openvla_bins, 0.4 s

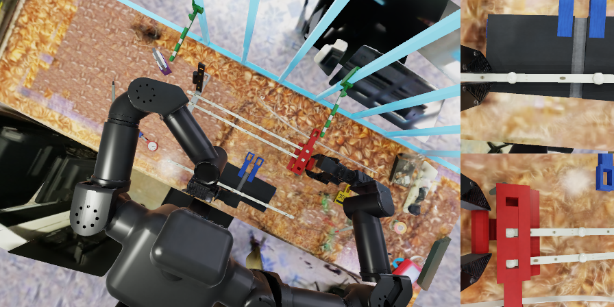R 354 49 983, -32 -17 93, 45 -89 -1, 56. L -87 112 947, -1 -1 100, -42 91 0, 11. Camera 996, 0 2 -100

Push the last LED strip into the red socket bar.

128 128 128 128 128 128 36 128 109 119 128 129 128 0
